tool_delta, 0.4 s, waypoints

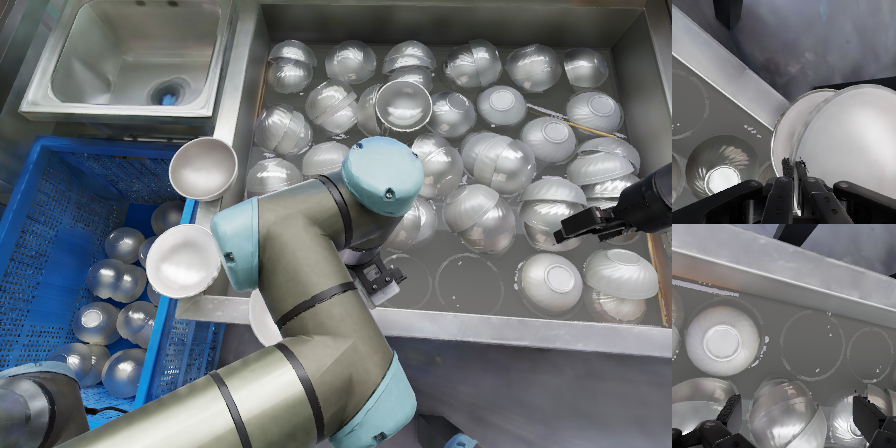R 388 633 188, -25 97 -6, -96 -25 -12, 87. L -43 602 109, -23 96 -15, -80 -27 -53, 4. Camera 901, -5 94 33, 100 5 0

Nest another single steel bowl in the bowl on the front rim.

R532417586529496503501 L501500508500500500496
